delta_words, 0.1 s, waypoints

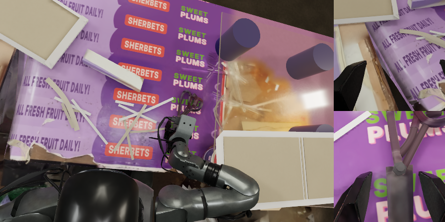R 216 707 57, 18 74 65, 96 0 -27, 50. L -332 546 45, 47 59 66, 82 -2 -57, 82. Camera 717, 24 96 14, 97 -25 0

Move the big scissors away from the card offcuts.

R up 2 tipaway 0 close 50 L right 0
